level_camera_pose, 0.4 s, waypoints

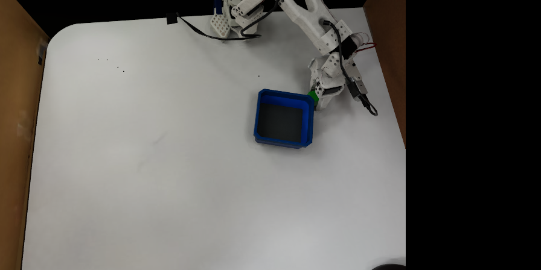R 240 607 311, 1 100 0, -22 1 98, 34. Camera 625, 0 94 35, 100 0 0
R560652328501600500478501598034

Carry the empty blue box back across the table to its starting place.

R560639329499600501478499597038
